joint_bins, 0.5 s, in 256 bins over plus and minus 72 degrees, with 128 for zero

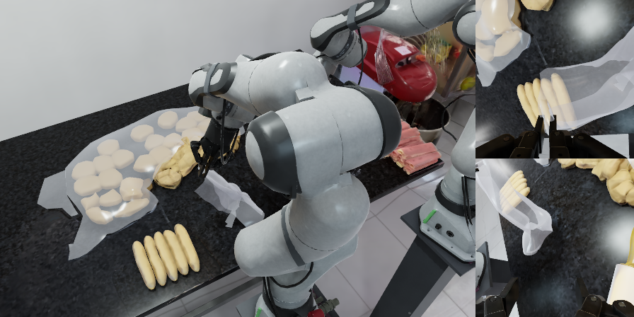R joints 10 9 6 -127 52 119 -73, 456 -16 201, -23 66 -72, 73 -37 -57, 65. L joints -17 -20 7 -151 34 119 -8, 380 342 229, -2 46 -89, -40 -82 -41, 9. Camera -327 629 1057, 61 -34 -72, -49 -87 0

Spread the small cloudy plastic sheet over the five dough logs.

122 142 131 135 145 116 90 175 123 117 125 132 133 120 152 0
